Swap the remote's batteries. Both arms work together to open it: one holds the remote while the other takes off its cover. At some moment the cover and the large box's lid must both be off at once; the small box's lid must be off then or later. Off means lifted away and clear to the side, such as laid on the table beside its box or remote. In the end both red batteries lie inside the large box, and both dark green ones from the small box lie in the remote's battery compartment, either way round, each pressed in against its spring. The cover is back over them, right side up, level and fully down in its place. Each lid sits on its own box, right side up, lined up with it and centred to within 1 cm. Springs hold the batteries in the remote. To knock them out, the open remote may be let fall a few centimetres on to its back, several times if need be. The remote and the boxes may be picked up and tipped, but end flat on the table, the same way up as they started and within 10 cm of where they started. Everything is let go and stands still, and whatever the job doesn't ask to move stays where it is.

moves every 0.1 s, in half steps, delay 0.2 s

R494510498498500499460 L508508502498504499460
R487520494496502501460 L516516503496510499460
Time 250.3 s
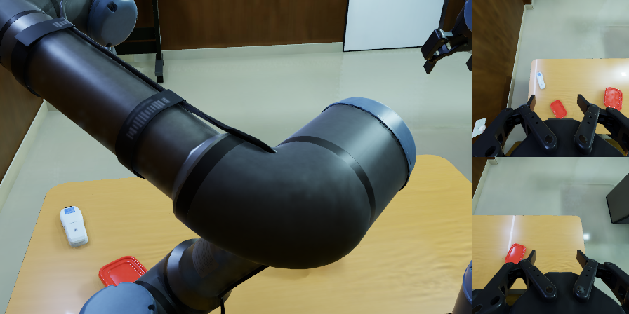C530 R612583487494588547599499515087 L431582459491588547599501516087

R468548487491504502460 L537540509492524498460
R456566481489508503460 L553558511491532495460
R439594474485510502465 L578584518490546493460
R432606470483512501475 L590596520488556492460
R426616468481510501490 L602608521488564490465
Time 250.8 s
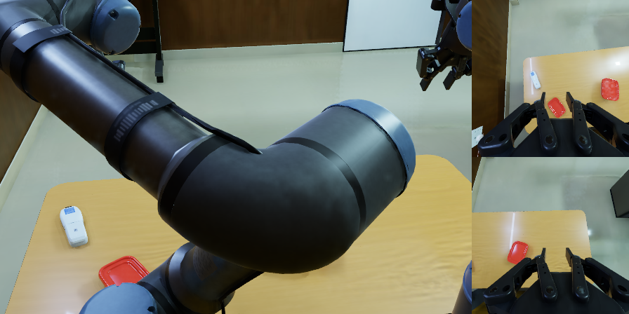C530 R606592485494590542599501512038 L438590460500590544600500501040

R424616468480512503500 L602608521491564489481
R423618470479512502500 L602610521496564486494
R422618467479512500500 L602608523498564485500
R424616468479512500500 L602608523501562484500
R424616468481512501500 L602608523503562482500
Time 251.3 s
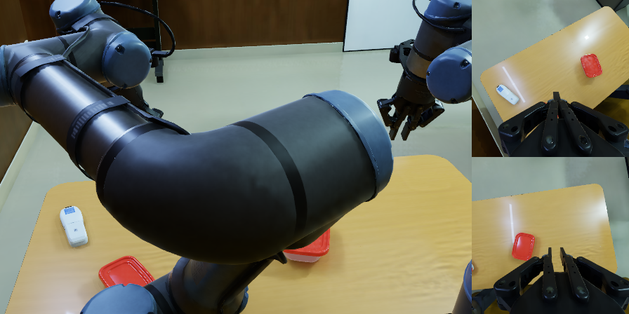C530 R591616478496595530600503503020 L459612465524592532590491458000

R424618468479512500500 L602608521506562479500
R424618468480512498500 L602608521509562477500
R424618468480512498500 L604608522511560476500
R424616468482514499500 L602608521514560475500
R433604472484512499500 L602606521516558473500
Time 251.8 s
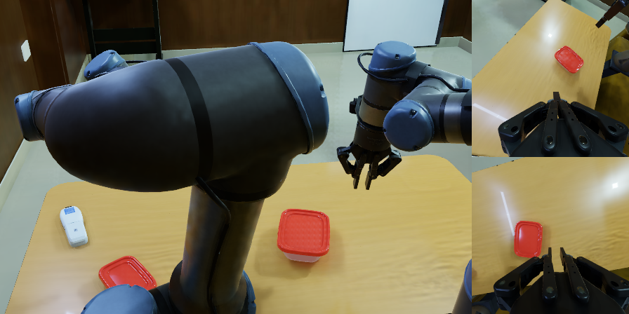C530 R571645470498599512600503492020 L485640470552584514552482417000

R443590475484510497500 L602606521517556471500
R461560483490506499500 L600606521519552470500
R472540488492504498500 L598604520520550466500
R489516495 L584588518521542471500
R494508498 L572574517518536474500
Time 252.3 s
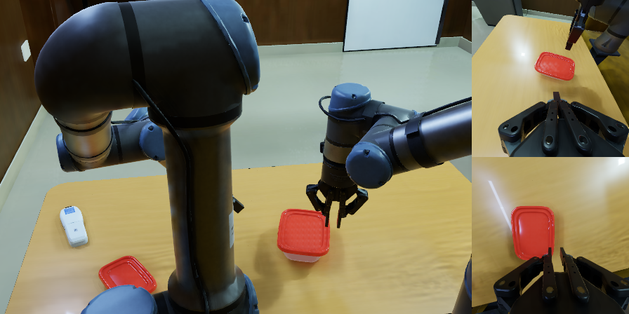C530 R558665465500600501599500484020 L506662474570571498511486402000

L547550511513522483500
L531534509508514488500
L513514504504506495500
L508506502
hold
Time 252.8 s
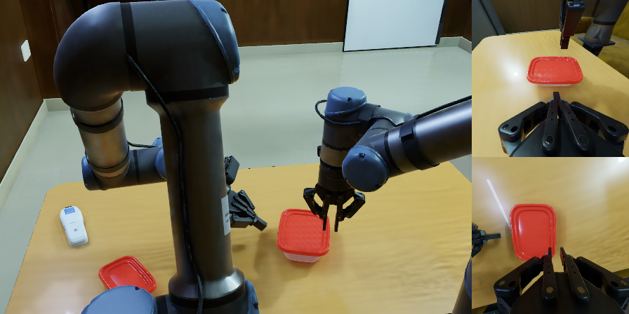C530 R557667464500600500599499483020 L521678478581558487484500401000

hold
hold
R502504507501500504500 L506508500
R502510513502500509500 L513516499
R509524526503500520500 L528528496
R510532536505500526500 L542534491
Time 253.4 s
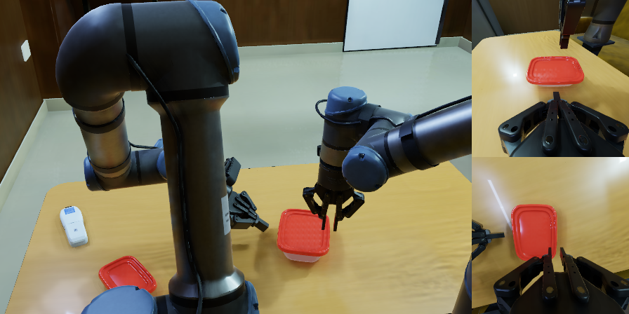C530 R557667464500600500599500483020 L522679478581557486483500401000

R511538532503500524500 L540524491
R508538523504500516500 L529510494
R506536508500500506500 L513500498
R505530504 L507500498
R502518499
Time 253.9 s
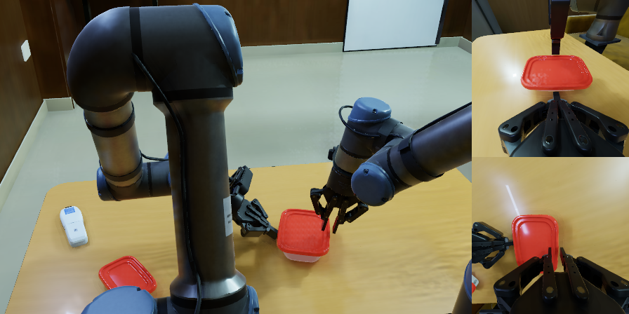C530 R558674471483598503597517483020 L529684477581557486483500401000

R502508499
hold
hold
R502502499500500500480
R502502499500500500480
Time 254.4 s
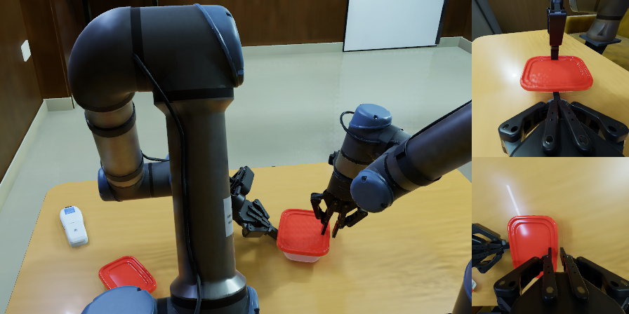C530 R558677471482598503597518483020 L529684476581557486483500401000

R502500499500500500481
R502502499501500498492
R502502499501500498492
R502502501501500498492
hold
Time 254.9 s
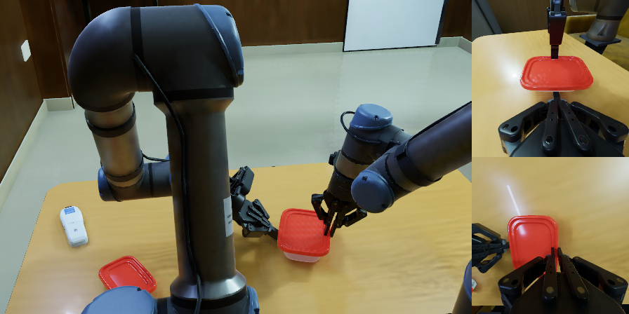C530 R558677471482598503597518483008 L529684476581557486483500401000

hold
L500498500499498502500
L502498499
R500502500501500504492
R496502501502500509492
R496504501502500515492
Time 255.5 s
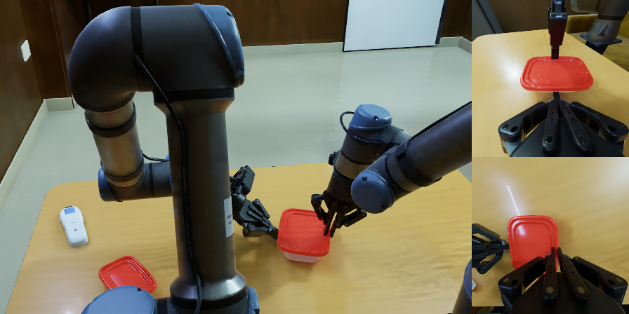C530 R558677471482598503597518483008 L530683476581558487484500401000

R496502499501500517492
R498500499504500522492
R498500499503500524492
R498500499504500528492
R498500499505500533492
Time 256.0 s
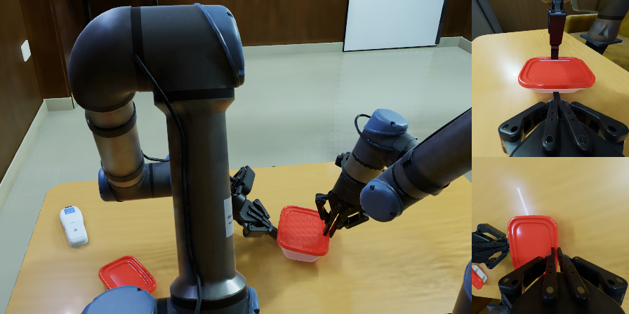C530 R558678472472596505594529483008 L530683476580558487484500401000

R498500499505500533492
R498500499505500533492
R501502498503500520492
R502502499502500509492
hold
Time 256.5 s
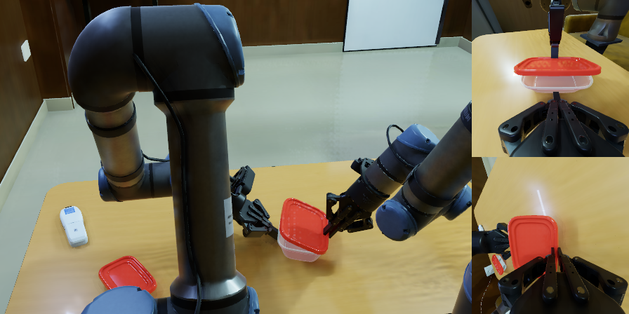C530 R557677472449586509584552485008 L530683476580558487484500401000

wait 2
R501496498498500493492 L494500500
R502488499497500489492 L489500501
R509472498497500476492 L478500504
R516460501495500467492 L473498507
R530462498495500459492 L475496507
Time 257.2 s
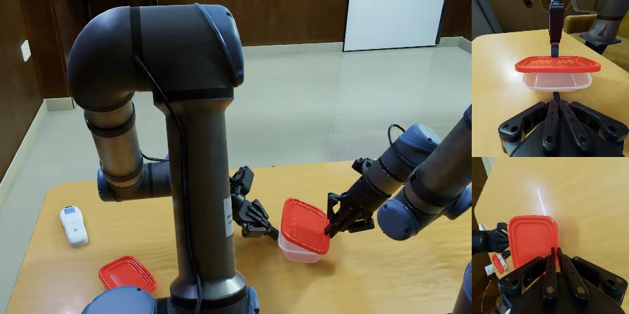C530 R558676471450586508585550485008 L529683476581558486484499401000

R539474495493500458492 L484492506
R535486495495500467492 L491494504
R521488498496500478492 L494498505
R508494500500500492492 L497500503
R502496501
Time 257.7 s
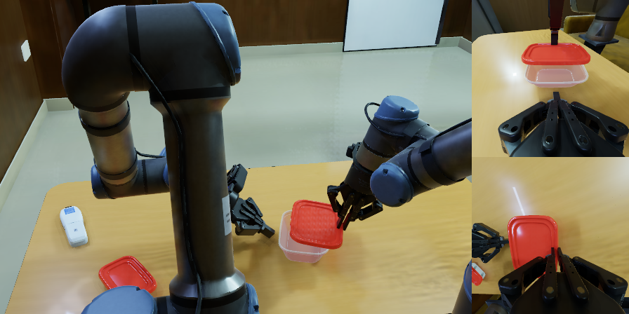C530 R565671470477597504596523483008 L525682477581558486484499401000

hold
hold
hold
R513500499
R523500498
R559500492499500498492
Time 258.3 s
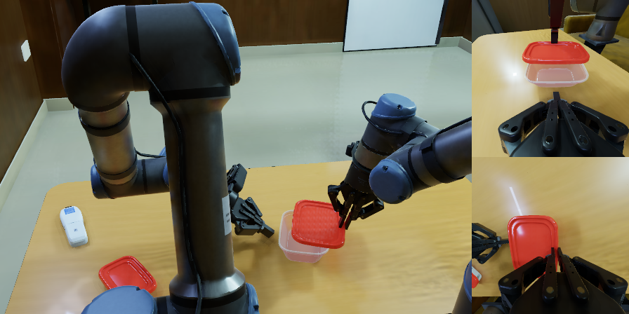C530 R566670470479598504596521483008 L525682477581558486484500401000

R581500488499500496492
R611502484500500494492
R619502484500500494492
R604516486
R580530490501500496492
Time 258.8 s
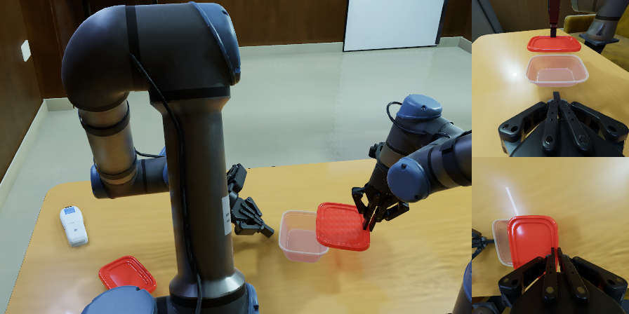C530 R580670468481598504597519483008 L525682477581558486484500401000

R543546494
R524552497
R504556499
R502554499
R500544500
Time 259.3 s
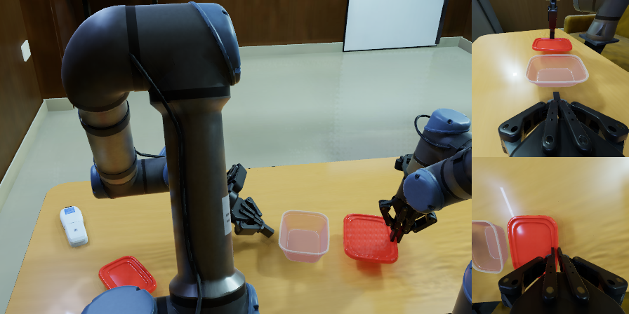C530 R596678466484599504597516483008 L525682477580558486484500401000

R501536498
R501520498
R501510498
hold
hold
